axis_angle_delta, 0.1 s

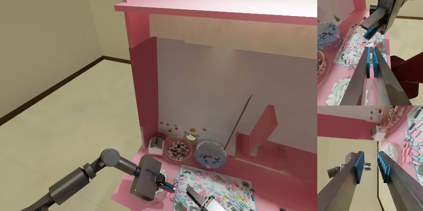R 288 -123 157, 76 64 -12, -4 -14 -99, 25. L 297 -45 162, -17 -80 -58, -98 21 -2, 5. Base. Camera 57 0 840, 75 1 -66, 0 -100 -1

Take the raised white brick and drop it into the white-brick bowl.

right position: 1.2 -4.3 -1.7; rotation: -0.96 0.24 0.15 15.4; gripper: 2.5
left position: 0.8 1.9 -0.6; rotation: 0.84 -0.52 0.13 4.9; gripper: 0.1
base: 0.0 0.0 0.0
